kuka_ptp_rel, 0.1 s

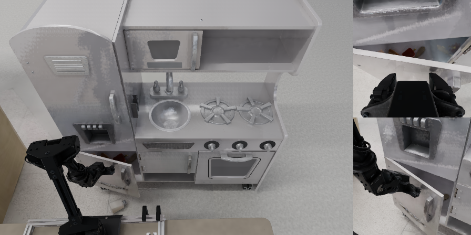R joints 10 19 64 18 -37 -1, 268 18 -110, 70 -6 -71, -11 -99 -2, 56. Camera -205 -245 728, 65 -2 -76, -2 -100 0

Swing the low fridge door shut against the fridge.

PTP_REL {A1 -1.16, A2 0.69, A3 -1.16, A4 -1.93, A5 -0.08, A6 0.12}
